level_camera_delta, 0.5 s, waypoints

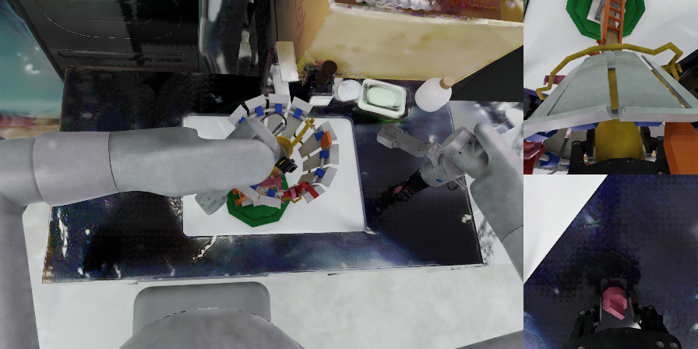R 471 860 256, 0 100 1, 67 -1 74, 34. L 139 715 282, 36 86 35, -67 -2 74, 56. Camera 881, 14 94 31, 99 -15 0

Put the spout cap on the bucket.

R501501499499501500466 L500500500500500500454
